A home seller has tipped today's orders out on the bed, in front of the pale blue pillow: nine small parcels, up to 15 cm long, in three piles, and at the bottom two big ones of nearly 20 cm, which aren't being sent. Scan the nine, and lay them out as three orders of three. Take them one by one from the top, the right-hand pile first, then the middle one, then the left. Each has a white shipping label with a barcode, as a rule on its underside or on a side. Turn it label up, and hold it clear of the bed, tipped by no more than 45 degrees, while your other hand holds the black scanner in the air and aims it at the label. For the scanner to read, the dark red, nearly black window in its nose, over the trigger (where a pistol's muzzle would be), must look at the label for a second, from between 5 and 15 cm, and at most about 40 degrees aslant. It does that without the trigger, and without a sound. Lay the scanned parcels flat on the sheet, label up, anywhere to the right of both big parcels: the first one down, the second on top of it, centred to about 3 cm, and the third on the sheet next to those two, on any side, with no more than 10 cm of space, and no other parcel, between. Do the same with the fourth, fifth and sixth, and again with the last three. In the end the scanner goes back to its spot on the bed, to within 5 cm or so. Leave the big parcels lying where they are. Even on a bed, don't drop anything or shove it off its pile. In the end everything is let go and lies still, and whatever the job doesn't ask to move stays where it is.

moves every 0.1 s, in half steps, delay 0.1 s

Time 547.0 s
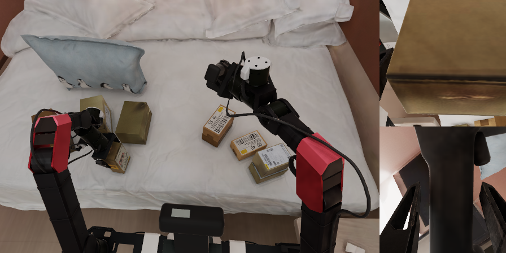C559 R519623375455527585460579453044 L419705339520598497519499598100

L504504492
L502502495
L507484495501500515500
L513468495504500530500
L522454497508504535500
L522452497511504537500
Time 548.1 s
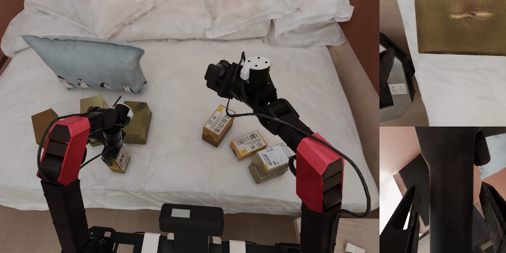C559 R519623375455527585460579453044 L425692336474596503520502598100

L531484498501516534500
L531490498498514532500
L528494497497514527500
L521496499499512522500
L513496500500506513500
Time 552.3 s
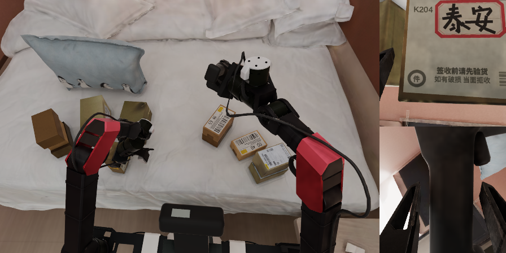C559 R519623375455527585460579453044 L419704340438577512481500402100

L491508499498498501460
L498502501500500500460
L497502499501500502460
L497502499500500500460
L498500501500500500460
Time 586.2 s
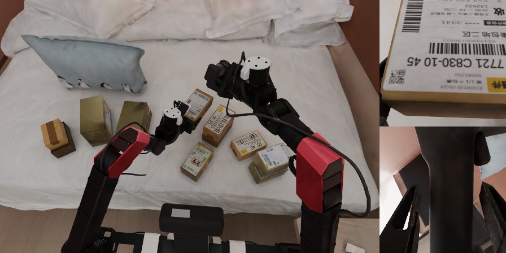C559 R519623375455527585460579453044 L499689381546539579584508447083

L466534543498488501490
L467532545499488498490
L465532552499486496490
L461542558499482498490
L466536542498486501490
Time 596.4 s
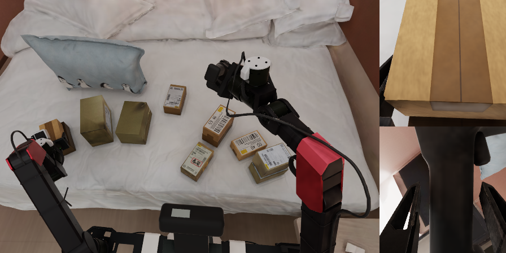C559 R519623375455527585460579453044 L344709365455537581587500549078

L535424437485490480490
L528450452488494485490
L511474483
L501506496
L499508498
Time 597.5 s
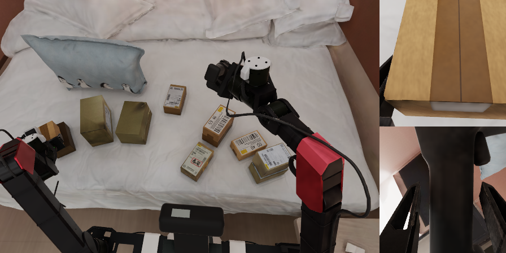C559 R519623375455527585460579453044 L351699354455553572583495556078

L567488462477490476490
L564492459475488477490
L566494458473488476490
L563490463475490477490
L562486466478490478490
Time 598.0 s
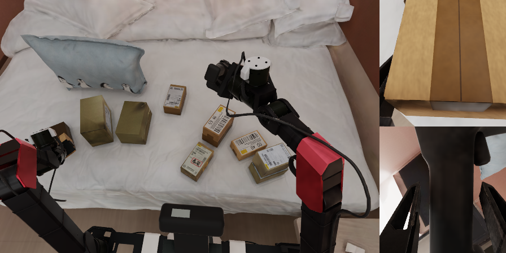C559 R519623375455527585460579453044 L368699343463577551574491567078

L562490464477488476490
L563490463475488477490
L562492464475488477490
L562492464475490477490
L562496472476490474490
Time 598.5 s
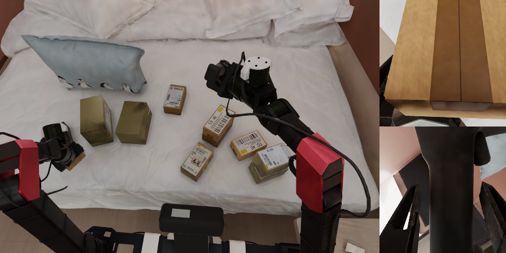C559 R519623375455527585460579453044 L383698332476593528563493578078

L565498480478490474490
L565504492478490474490
L565512499476488472490
L565518511478488472490
L566520519479488471490
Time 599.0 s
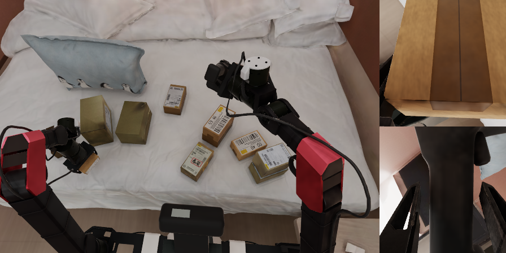C559 R519623375455527585460579453044 L399699329497600508551495586078

L567522528479488471490
L567522530479488471490
L565524530479488471490
L562524527482488472490
L545528520486492479490
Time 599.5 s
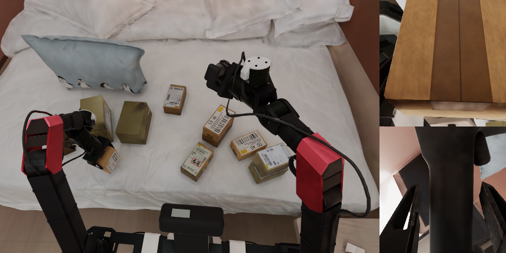C559 R519623375455527585460579453044 L416704335523597492538498592078

L532532514488496485490
L517534505493498492490
L507536502
L503522501500500500523
L503510497497500499523
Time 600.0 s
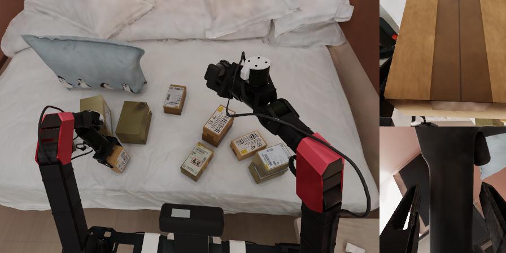C559 R519623375455527585460579453044 L421712338532594488535500594079

L502504495497500499520
L503502497
L503502497
L503502497
hold
L503480497505500515500
L507460495510500528500
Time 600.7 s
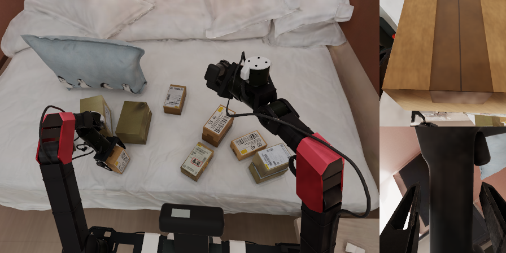C559 R519623375455527585460579453044 L421712337531594488534501594100

L514442497516504535500
L513444500518504534500
L514454497514506533500
L516460497513508531500
L517468494511512532500
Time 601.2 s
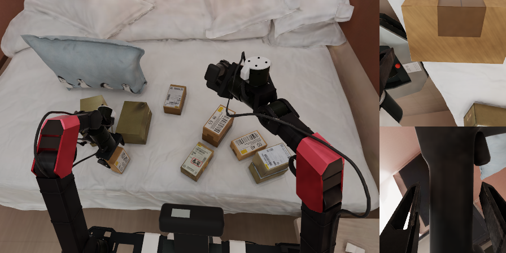C559 R519623375455527585460579453044 L422702337504600498535501594100

L516474492509516533500
L518482492509518531500
L520486491506520530500
L518488492507520532500
L519488493509520531500
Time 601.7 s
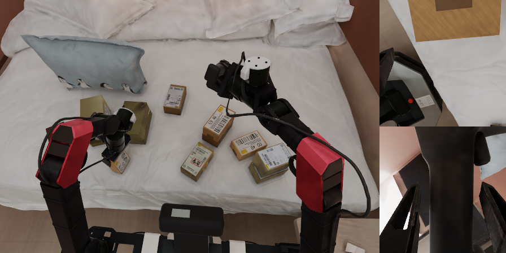C559 R519623375455527585460579453044 L426696336473596508548506588100

L513494494504512518500
L507498495501504504500
hold
hold
hold
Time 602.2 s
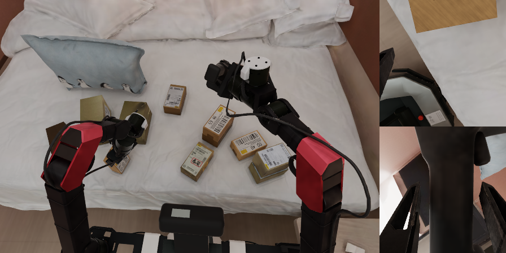C559 R519623375455527585460579453044 L429695334464592513554509584100

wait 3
L498500501482544508500
L501500502465588514500
L501500502459602516500
L500500500459602516500
L500500500460602514500
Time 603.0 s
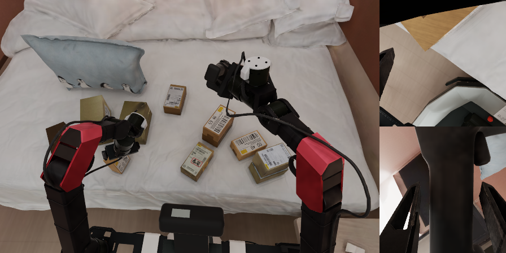C559 R519623375455527585460579453044 L428695335464592513589530534100

L502500499458602514500
L500500500461600516500
L502500499459602516500
L502500499458602514500
L503500501460602514500
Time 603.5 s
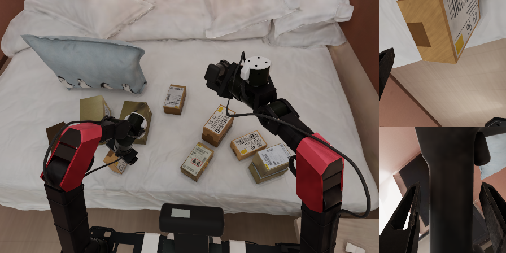C559 R519623375455527585460579453044 L428695335464592513568536436100

L502500499459602516500
L502500499459600516500
L502500499460602514500
L500500500460602514500
L502500499477556508500
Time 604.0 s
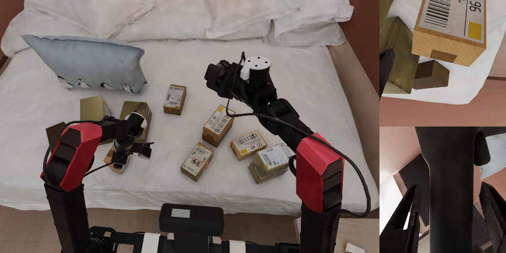C559 R519623375455527585460579453044 L428695335464592513479506402100

L502500499494512502500
hold
hold
L484524508
L465546516
L457552515
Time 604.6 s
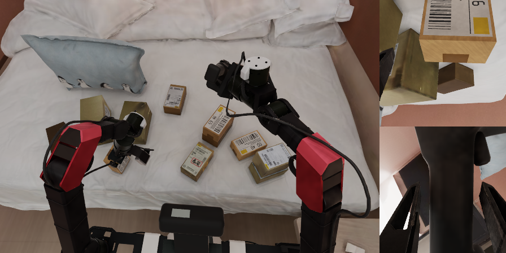C559 R519623375455527585460579453044 L427696337464592515464501407100

L462560507
L470566506
L481550500
L485540499
L489536504
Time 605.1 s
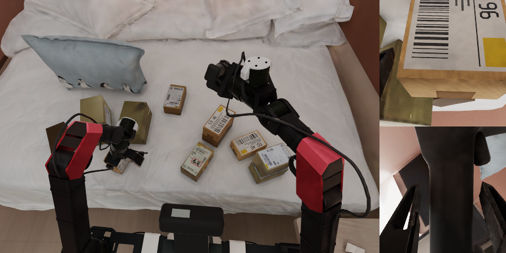C559 R519623375455527585460579453044 L419709339463592513465500406100

L491526503498500501460
L495514498496500501460
L499504498498502501460
L500500500498502501460
L500500500498500501460
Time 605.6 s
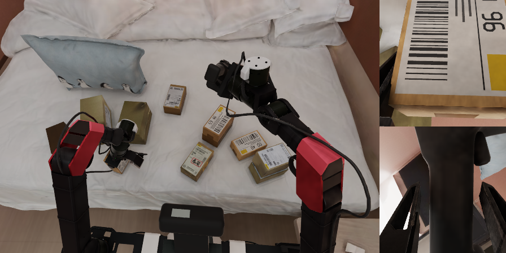C559 R519623375455527585460579453044 L418713339463592513466499406078

L500500500500500500460
L511472502501500496490
L520446504502498493490
L555428513511490482490
L588426520517484471490
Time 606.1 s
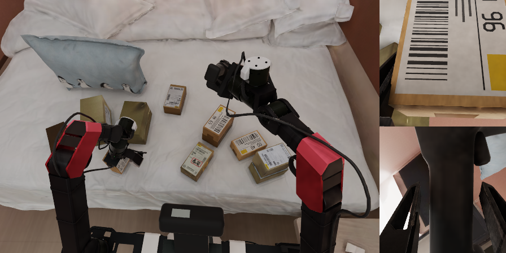C559 R519623375455527585460579453044 L420708338466594511468500405078

L604430519517486469490
L601430518517484469490
L601432518516484467490
L600432518516484467490
L588444520515486469490
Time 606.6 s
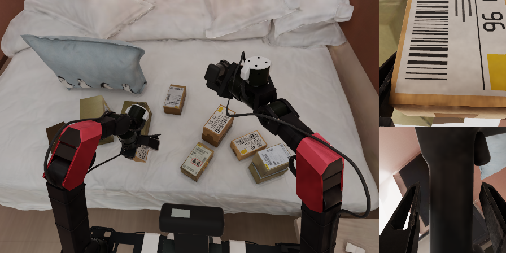C559 R519623375455527585460579453044 L444692342490598519487518402078

L577456520514488472490
L554470515510490480490
L557474518511488477490
L566476526513484470490
L570480531515484465490
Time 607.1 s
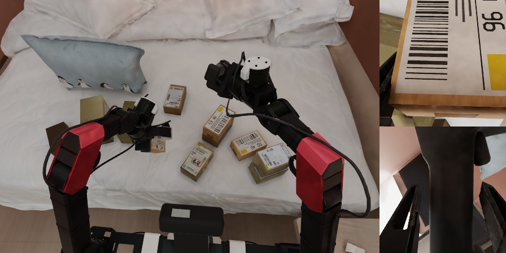C559 R519623375455527585460579453044 L460685346508596528505528404078

L564488533514484466490
L557494531512482466490
L557498529512482466490
L559500528512484466490
L559500528510484467490
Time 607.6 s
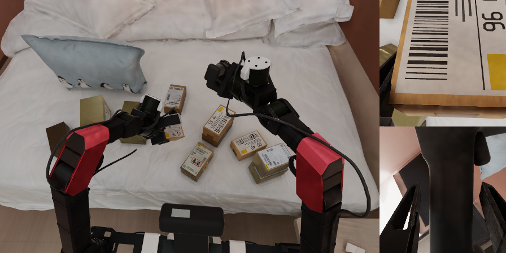C559 R519623375455527585460579453044 L475681355531585543530534411078

L559500528510484467490
L559498528510484467490
L560500526510484467490
L560498528512484466490
L560498528512484466490
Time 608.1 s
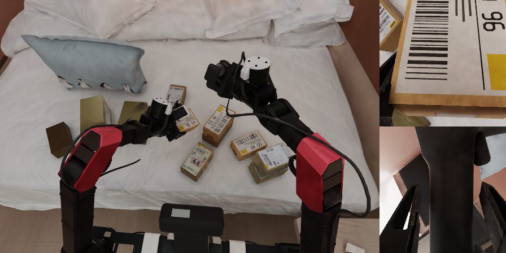C559 R519623375455527585460579453044 L488681363545570555554528420078

L558498527512482466490
L537500515506490481490
L534500512505494483490
L534494518507490478490
L536494519509488478490
